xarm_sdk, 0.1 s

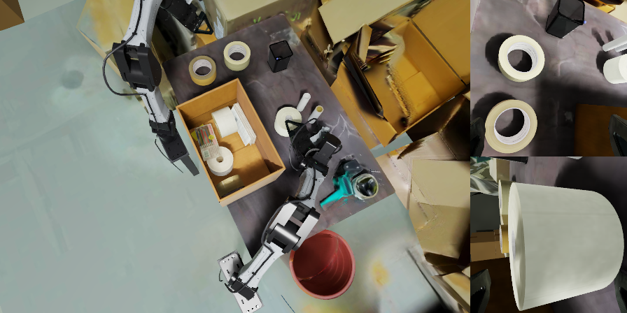R 431 91 53, 0 91 -42, 16 -41 -90, 98. L 282 512 262, 58 -27 -77, 11 -91 40, 98. Camera 75 -122 1047, 11 22 -97, 89 -46 0
right.set_servo_cartesian([430.9, 91.0, 53.5, -115.1, -8.1, 4.1])
right.set_gripper_position(849)
left.set_servo_cartesian([282.4, 512.3, 262.0, 152.5, -30.0, 21.2])
left.set_gripper_position(847)

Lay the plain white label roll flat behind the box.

right.set_servo_cartesian([447.5, 60.2, 97.2, -115.6, -8.9, 2.7])
right.set_gripper_position(850)
left.set_servo_cartesian([272.9, 465.6, 288.9, 170.8, -34.6, -1.7])
left.set_gripper_position(850)
